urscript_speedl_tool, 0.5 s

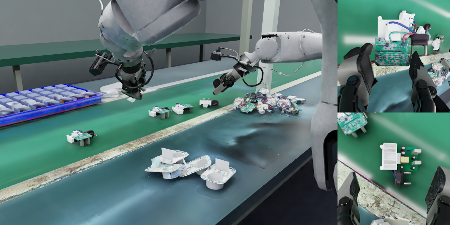R 182 287 1174, -72 68 13, 20 2 98, 92. L -96 219 925, 6 74 67, 39 -63 67, 45. Camera 355, 0 31 95, 100 0 0

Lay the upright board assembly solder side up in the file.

speedl(in_tool([-0.001, 0.004, 0.000, 0.00, -0.01, -0.01]), a=5) # right
rq_move(61) # right
speedl(in_tool([0.021, -0.064, 0.010, 0.30, 0.32, 0.38]), a=5) # left
rq_move(195) # left
